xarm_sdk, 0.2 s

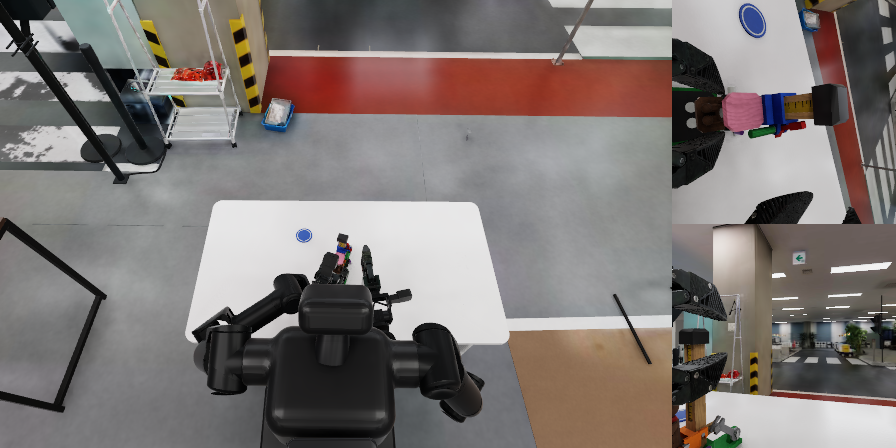R 461 -104 208, 99 14 0, 0 0 -100, 39. L 449 -10 95, 74 -26 -62, -36 -93 -4, 45. Camera -189 -4 1384, 54 0 -84, 1 -100 1
right.set_servo_cartesian([461.5, -104.1, 207.6, -89.8, -0.3, -82.1])
right.set_gripper_position(352)
left.set_servo_cartesian([449.4, -9.6, 95.2, -176.7, -51.4, -23.7])
left.set_gripper_position(405)

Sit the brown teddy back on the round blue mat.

right.set_servo_cartesian([461.5, -104.0, 207.6, -89.8, -0.3, -82.1])
left.set_servo_cartesian([456.0, -12.1, 90.5, -177.1, -51.9, -24.8])
left.set_gripper_position(414)
